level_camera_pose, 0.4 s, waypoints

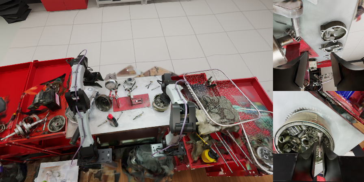R 177 905 441, 21 96 16, 64 -1 -77, 12. L -284 864 584, 24 97 7, 12 -10 99, 50. Camera 974, -2 86 51, 100 3 0
R544726360521596516564499423012 L429716396524597507512490599050

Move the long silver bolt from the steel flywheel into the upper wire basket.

R544727360522597514564497423000 L429716396524597507512490599051
